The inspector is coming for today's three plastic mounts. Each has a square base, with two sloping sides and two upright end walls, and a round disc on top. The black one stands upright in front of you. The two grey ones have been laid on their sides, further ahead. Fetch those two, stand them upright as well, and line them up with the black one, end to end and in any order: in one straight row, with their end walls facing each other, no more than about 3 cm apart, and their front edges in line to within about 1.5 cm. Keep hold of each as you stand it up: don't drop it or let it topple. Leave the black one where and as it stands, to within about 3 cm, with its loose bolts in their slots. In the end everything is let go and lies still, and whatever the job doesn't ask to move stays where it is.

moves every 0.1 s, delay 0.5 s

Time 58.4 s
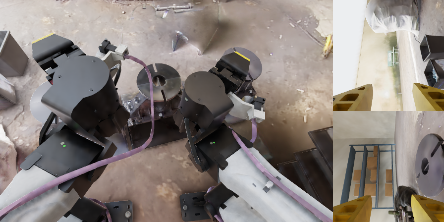C565 R545574313567501574501600499041 L448564309434501575499600497042

done
